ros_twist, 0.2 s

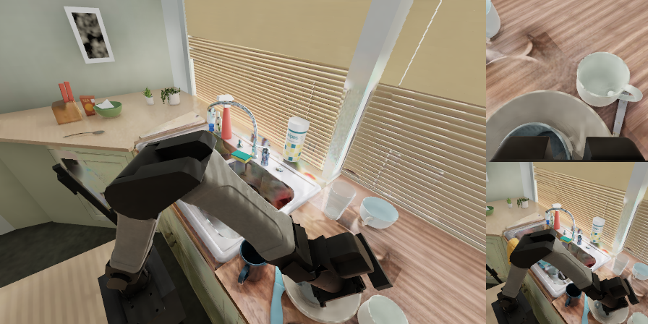R 351 -311 91, 60 -35 -72, -57 -82 -8, 7. Camera 47 -316 611, 53 60 -59, 77 -64 5

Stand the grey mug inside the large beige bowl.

twist: {linear: {x: -0.001, y: 0.000, z: 0.005}, angular: {x: -0.02, y: 0.02, z: 0.01}}
gripper: {position: 0.000}
